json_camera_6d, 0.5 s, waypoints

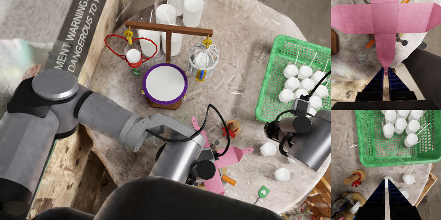R 353 79 826, 14 0 99, 92 36 -13, 11. L 12 181 762, 0 32 95, 26 92 -31, 14. Camera 914, 0 -32 -95
{"right": {"position": [0.353, 0.079, 0.826], "rotation": [0.361, -0.931, -0.054, 0.922, 0.365, -0.126], "gripper": 0.011}, "left": {"position": [0.012, 0.181, 0.762], "rotation": [0.965, -0.248, 0.084, 0.261, 0.915, -0.306], "gripper": 0.014}}

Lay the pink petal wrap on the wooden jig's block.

{"right": {"position": [0.352, 0.079, 0.826], "rotation": [0.360, -0.931, -0.053, 0.923, 0.364, -0.125], "gripper": 0.011}, "left": {"position": [0.011, 0.188, 0.782], "rotation": [0.966, -0.246, 0.085, 0.260, 0.915, -0.307], "gripper": 0.000}}
